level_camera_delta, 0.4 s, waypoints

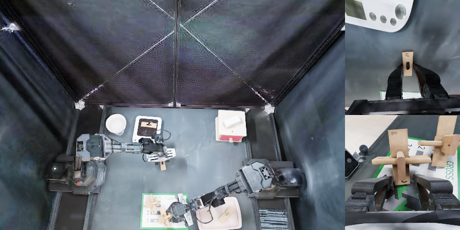R -9 1242 28, -79 53 -30, -33 3 94, 37. L -51 1244 303, 3 100 0, 98 -3 19, 28. Camera 1257, 0 90 43, 100 -1 0

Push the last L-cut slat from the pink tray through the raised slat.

R528480511500500500502 L492477497500502502472
